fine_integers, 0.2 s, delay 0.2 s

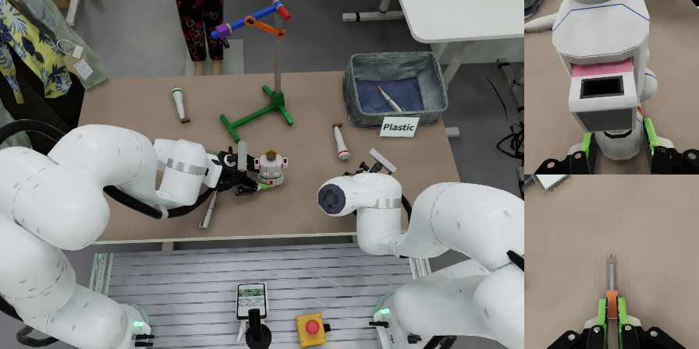R 347 -328 22, 44 -48 -76, -75 -66 -1, 12. L 390 -24 19, 0 -87 -49, -100 0 0, 48. Camera -140 -8 1093, 45 -1 -89, -4 -100 -1
34742,-32758,2177,24687,-11154,9191,1196,38979,-2375,1909,15706,-15794,9213,4828

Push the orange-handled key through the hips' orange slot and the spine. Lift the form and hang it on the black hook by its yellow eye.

35491,-32665,6332,24913,-10000,8658,0,38979,-2375,1909,15713,-15780,9222,809
